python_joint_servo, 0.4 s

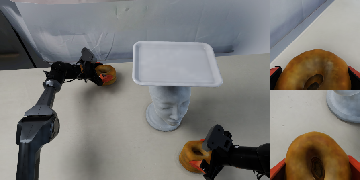R joints 2 71 -15 67 36 -110, 207 -192 84, 39 50 -77, 78 -63 -1, 78. L joints 3 161 -143 -67 62 88, 614 117 55, 44 -75 -49, -86 -51 0, 84. Camera -17 33 727, 61 -5 -79, -8 -100 0
right.servo_j([0.044, 1.232, -0.267, 1.172, 0.624, -1.919])
right.gripper.move(0.078)
left.servo_j([0.045, 2.818, -2.495, -1.174, 1.080, 1.537])
left.gripper.move(0.084)

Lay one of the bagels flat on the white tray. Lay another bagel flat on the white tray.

right.servo_j([0.047, 1.092, -0.369, 0.945, 0.753, -1.633])
right.gripper.move(0.072)
left.servo_j([0.039, 2.723, -2.488, -1.126, 1.091, 1.434])
left.gripper.move(0.077)
